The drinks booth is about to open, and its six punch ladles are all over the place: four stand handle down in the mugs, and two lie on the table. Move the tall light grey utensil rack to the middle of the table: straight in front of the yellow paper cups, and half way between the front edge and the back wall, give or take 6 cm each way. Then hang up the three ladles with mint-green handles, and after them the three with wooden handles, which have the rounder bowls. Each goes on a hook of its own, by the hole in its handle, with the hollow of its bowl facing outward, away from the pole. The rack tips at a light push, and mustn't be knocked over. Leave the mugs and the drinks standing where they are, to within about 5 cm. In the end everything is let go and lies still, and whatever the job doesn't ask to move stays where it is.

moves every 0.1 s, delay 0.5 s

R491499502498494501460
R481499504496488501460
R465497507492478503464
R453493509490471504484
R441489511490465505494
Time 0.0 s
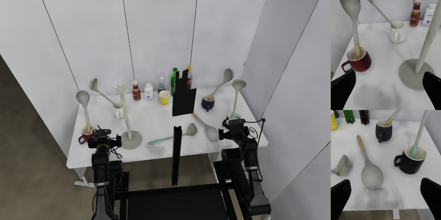C546 R585718422492556583599495513100 L424711404480547586598509518100

R435487511491463506500
R427485510491462507500
R423484510491461508500
R417483510493463509500
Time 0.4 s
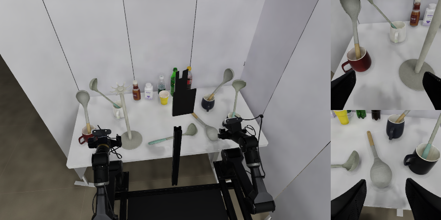C546 R578719423479561576596499527053 L424711404480547586598509518100

R412482511495464510500
R409482512498468511500
R409482513501472511500
R409483514504477511500
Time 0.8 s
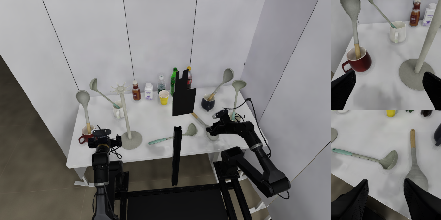C546 R558717424448568551576510564050 L424711404480547586598509518100

R410484515507481511500
R410485516510485511500
R410487517511488511500
R410487517513491511500
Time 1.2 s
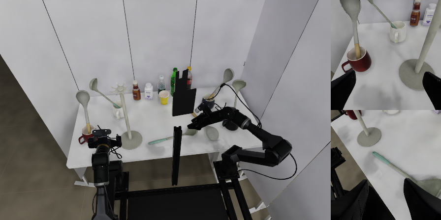C546 R530713426427566520544522587050 L424711404480547586598509518100

R410487517514494511500
R415489517515497511500
R420490517514500510500
R436493514511501507500
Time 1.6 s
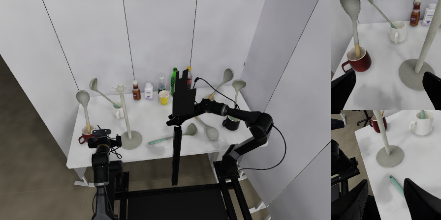C546 R500710429418557505520521596050 L424711404480547586598509518100

R450495512508501505500
R472497507505501503500
R486498504503501502500
R494499502
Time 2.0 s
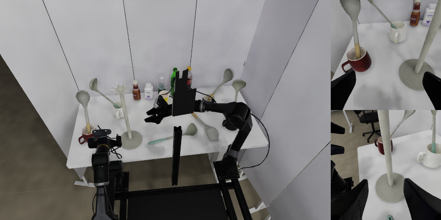C546 R471707433411546505511510599050 L424711404480547586598509518100

R496498502
R496498501
R496499501
R497499501
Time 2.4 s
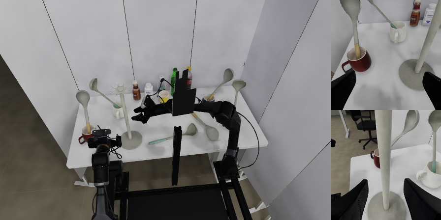C546 R456706436409540509512503599050 L424711404480547586598509518100

hold
hold
hold
hold
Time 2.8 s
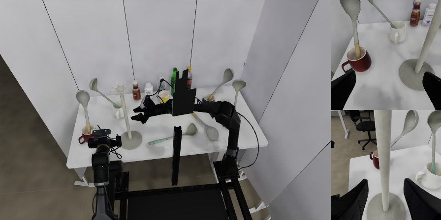C546 R455706436409539510512502599050 L424711404480547586598509518100

R493500500
R485499501
R479499501
R477501502
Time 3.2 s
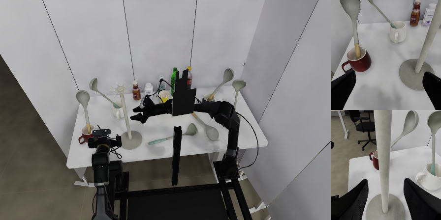C546 R455706437409539510512502599050 L424711404480547586598509518100

R480501502
R483501503
R486500503
R488500502
R493501501500499499460
